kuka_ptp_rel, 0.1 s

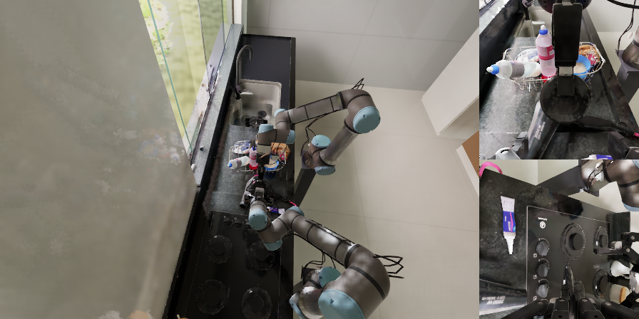R joints 98 -99 125 -123 -46 11, 361 -27 503, -1 71 -71, 0 71 71, 8. L joints 45 -93 129 -161 -120 -145, 361 43 491, 0 -71 -71, -100 0 0, 88. Camera 383 614 1640, 8 -57 -82, -99 -14 0

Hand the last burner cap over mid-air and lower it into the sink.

R: PTP_REL {A1 -4.98, A2 -1.29, A3 -1.31, A4 7.46, A5 -0.61, A6 -6.92}
R: GRIP(0.3)
L: PTP_REL {A1 3.77, A2 -1.95, A3 0.32, A4 3.91, A5 -1.88, A6 4.00}
